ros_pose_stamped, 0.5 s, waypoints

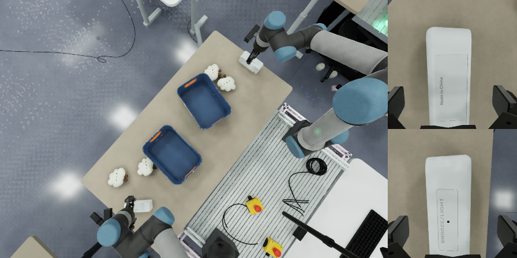R 528 -539 95, 0 -1 -100, 0 -100 1, 85. L 503 485 97, 1 0 -100, 68 -74 1, 85. Camera 439 98 1071, 9 -11 -99, -77 -63 0
right_pose: {position: {x: 0.5282, y: -0.5389, z: 0.0946}, orientation: {x: 1.000, y: -0.001, z: 0.001, w: 0.003}}
right_gripper: {position: 0.0849}
left_pose: {position: {x: 0.5027, y: 0.4847, z: 0.0972}, orientation: {x: 0.932, y: 0.363, z: 0.004, w: 0.003}}
left_gripper: {position: 0.0849}

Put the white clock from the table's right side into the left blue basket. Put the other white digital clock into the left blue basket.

right_pose: {position: {x: 0.5271, y: -0.5350, z: 0.0513}, orientation: {x: 1.000, y: 0.002, z: 0.000, w: 0.002}}
left_pose: {position: {x: 0.5011, y: 0.4826, z: 0.0521}, orientation: {x: 0.931, y: 0.364, z: 0.001, w: 0.001}}
